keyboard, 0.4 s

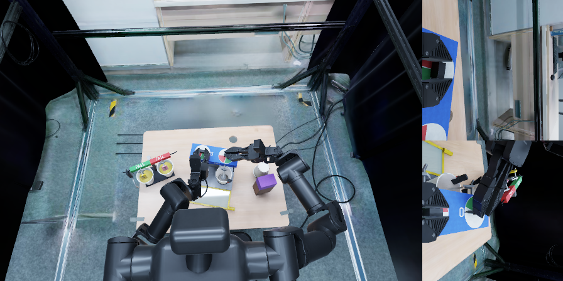R 72 1158 465, -88 46 15, 17 -1 99, 12. L -55 1162 483, 5 50 86, 100 -1 -5, 25. Camera 1379, -1 91 42, 100 1 0

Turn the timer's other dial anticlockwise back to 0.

R> f1 w1 z20 L> d2 r1 x10
